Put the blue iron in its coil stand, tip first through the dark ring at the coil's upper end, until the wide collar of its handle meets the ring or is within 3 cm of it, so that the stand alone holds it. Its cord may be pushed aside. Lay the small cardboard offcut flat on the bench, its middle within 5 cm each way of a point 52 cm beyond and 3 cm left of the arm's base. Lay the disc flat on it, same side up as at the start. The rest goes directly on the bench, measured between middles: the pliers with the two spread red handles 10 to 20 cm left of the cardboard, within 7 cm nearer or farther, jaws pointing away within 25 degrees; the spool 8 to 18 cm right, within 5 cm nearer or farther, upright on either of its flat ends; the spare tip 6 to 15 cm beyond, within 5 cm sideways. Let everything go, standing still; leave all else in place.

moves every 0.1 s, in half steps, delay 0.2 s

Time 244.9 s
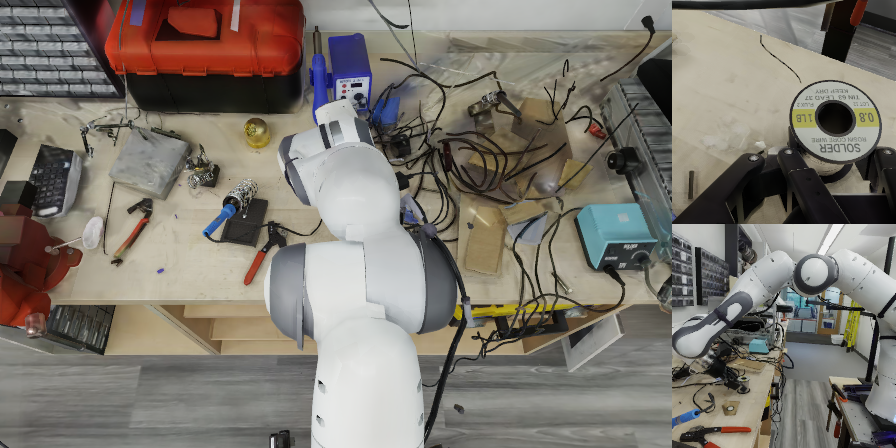C563 R528729346532566433410500457041e509620291

R498500500500500500540
R498504500502500500536
R498506500502500500528
R498506498502500500519
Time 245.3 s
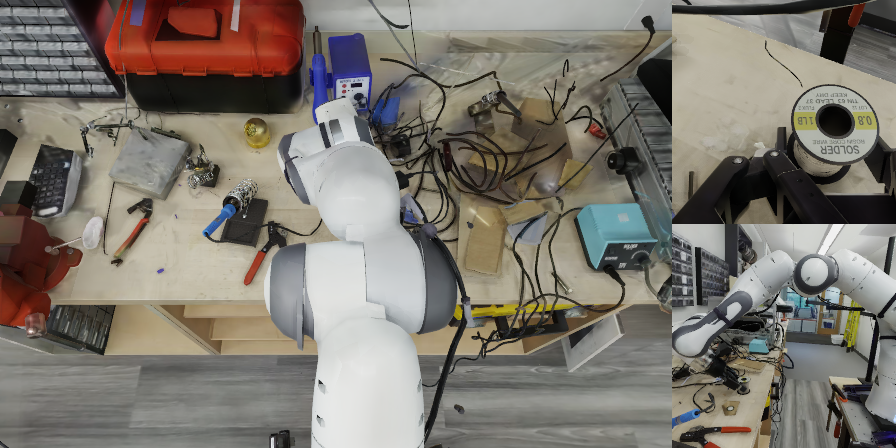C563 R528728346532566432410500457065e509620291

R500506498502500500511
R500506500
R500506500
R500506500
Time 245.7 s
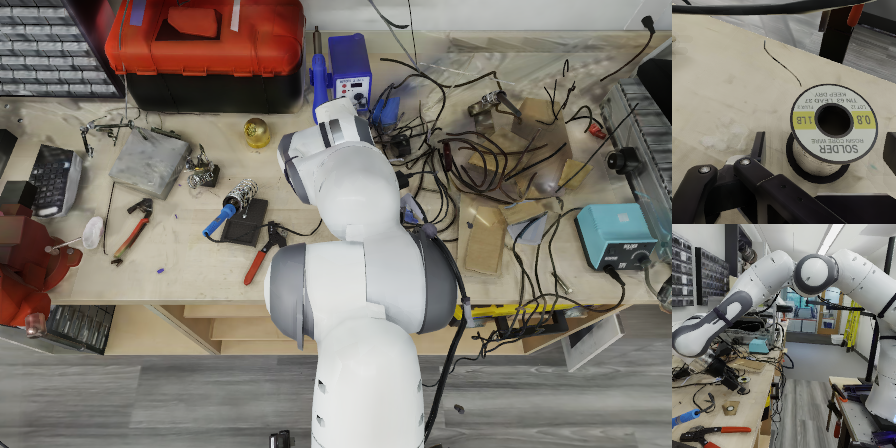C563 R528728346532566432410500457084e509620291

R500506500
R502504498
hold
hold
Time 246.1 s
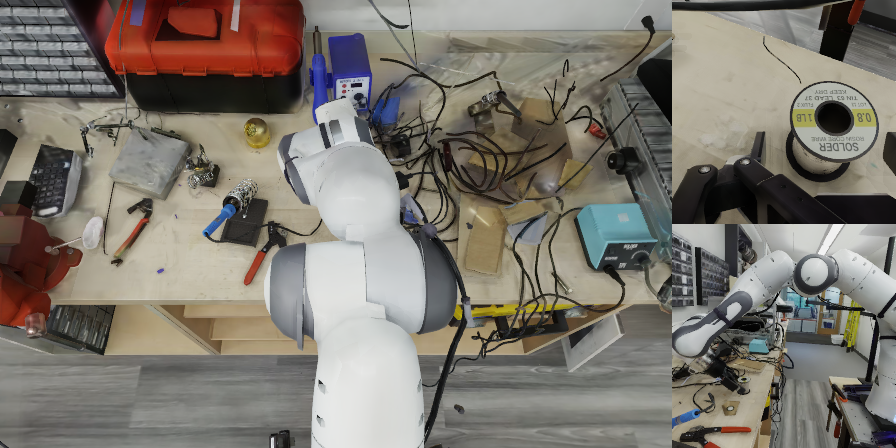C563 R527729346532567433410499457084e509620291

hold
R498476508
R494456516
R487420528506500502500
R483388536510500504500
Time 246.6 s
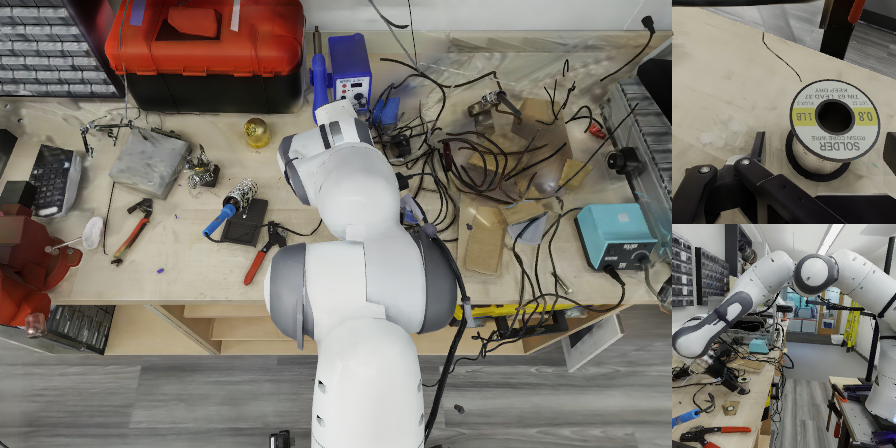C563 R527729346532567433410500457084e509619290

R481366534516500510500
R483356528522500513500
R486374512522500515500
R490396502520498515500
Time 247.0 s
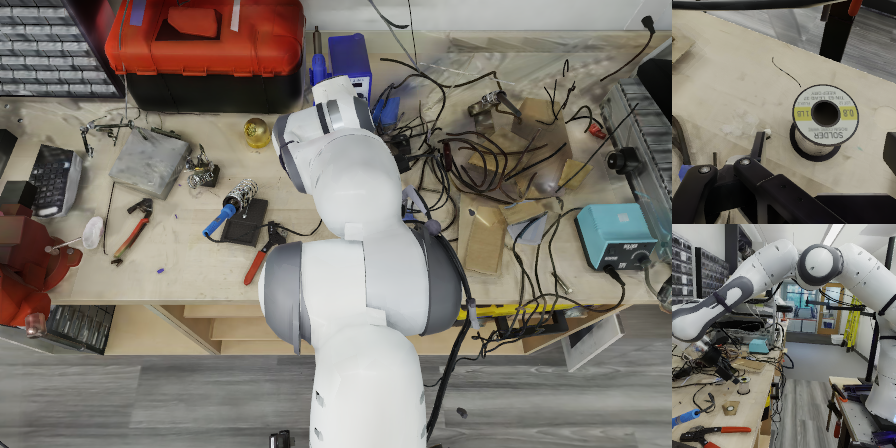C563 R525714353530574440409502458084e509611287

R496440492512498512500
R498472486504498508500
R498496486500498506500
R498508492498496506500
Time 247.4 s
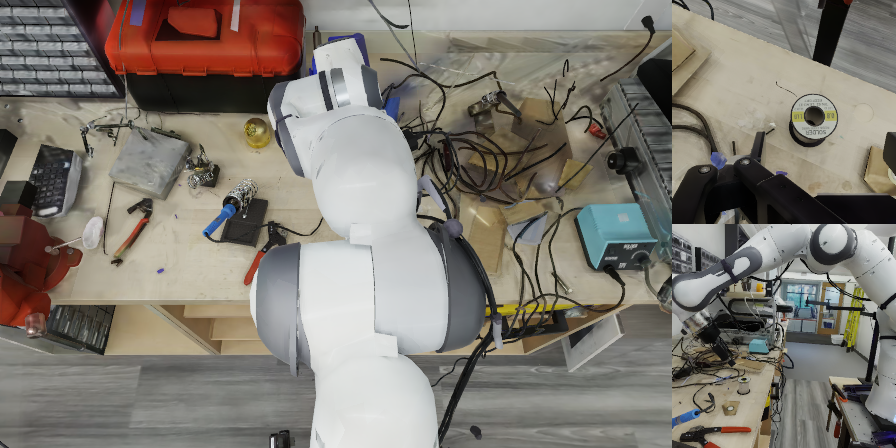C563 R524700355526580447409502459084e509600282

R498508496500496506500
hold
hold
R502494500
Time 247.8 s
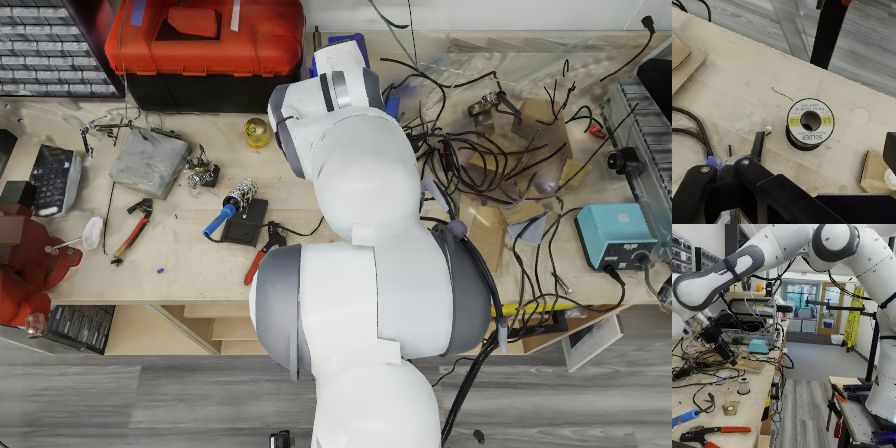C563 R524701354525581447409501458084e510598281

R502494500
R500496500
hold
hold
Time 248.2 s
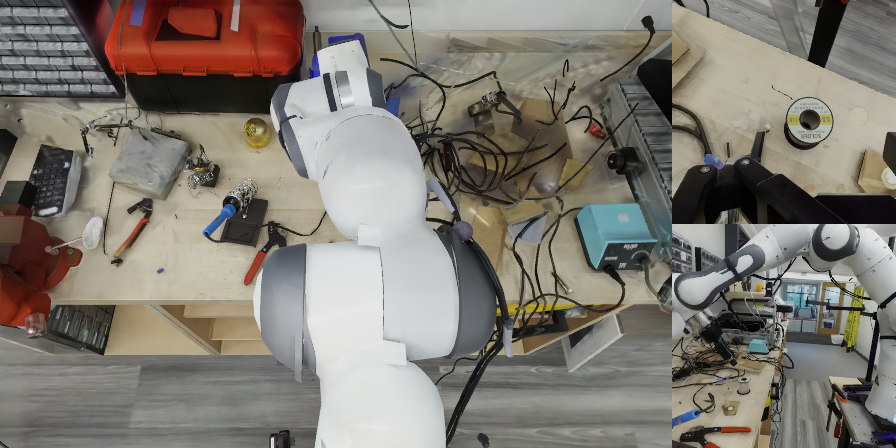C563 R524701354524581447410499457084e511598280

hold
hold
hold
hold
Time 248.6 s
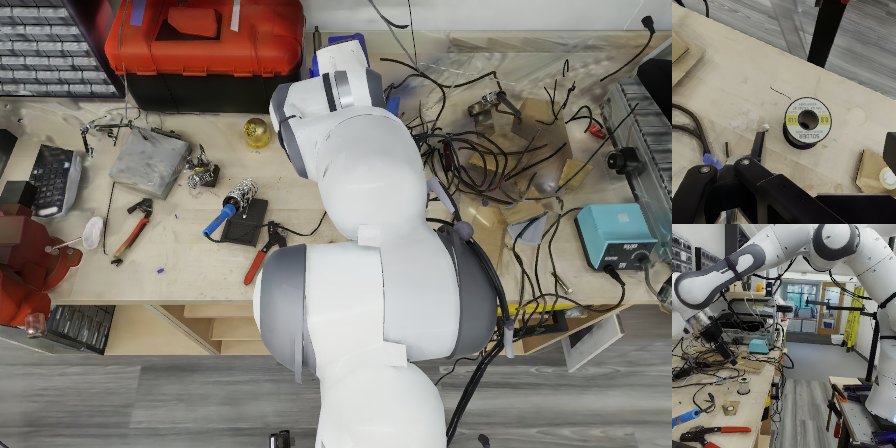C563 R524701353524581447410499457084e511598280

hold
hold
hold
hold
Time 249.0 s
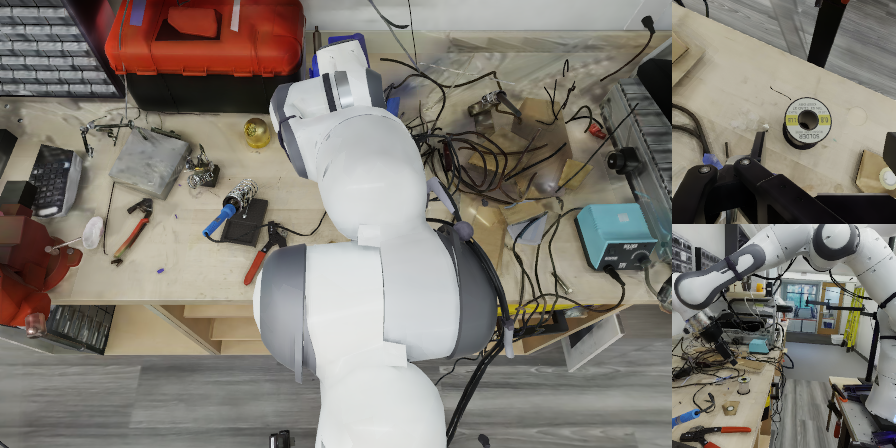C563 R524701353524581447410499457084e511598280

hold
hold
hold
hold
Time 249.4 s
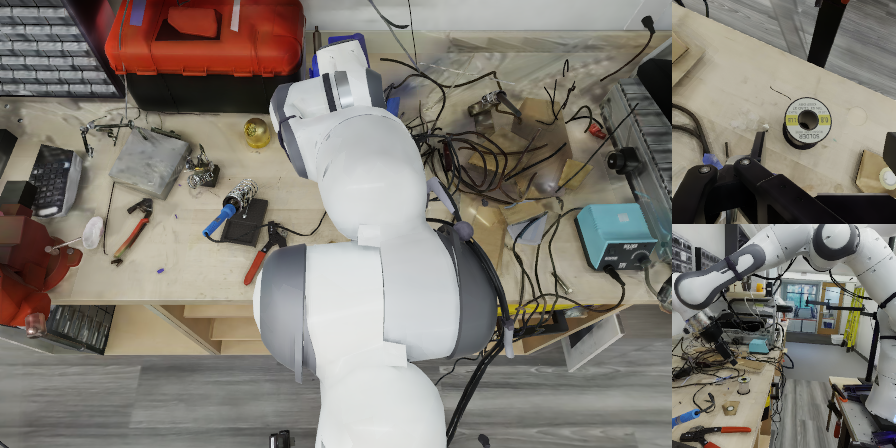C563 R524701353524581447410499457084e511598280

hold
hold
hold
hold
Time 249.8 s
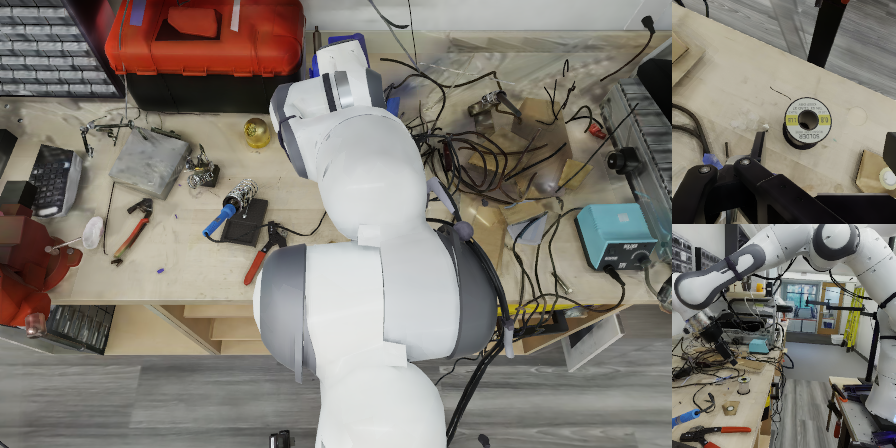C563 R524701353524581447410499457084e511598280

done
